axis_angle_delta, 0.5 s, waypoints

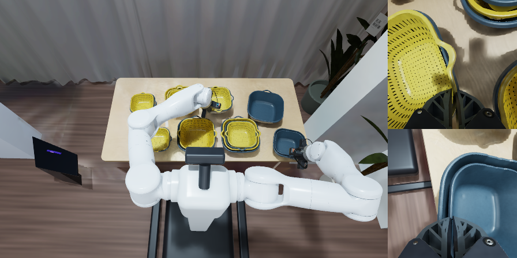R 264 -491 76, 31 19 -93, 95 -18 27, 2. L 527 -54 105, 26 -27 -93, -91 27 -33, 4. Camera -193 31 1240, 46 0 -89, 1 -100 0

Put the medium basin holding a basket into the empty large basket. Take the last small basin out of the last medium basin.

right position: 0.4 0.7 7.6; rotation: 0.51 0.86 0.01 0.3; gripper: 0.0
left position: -2.7 1.5 6.5; rotation: -0.18 0.13 -0.98 0.3; gripper: 0.0
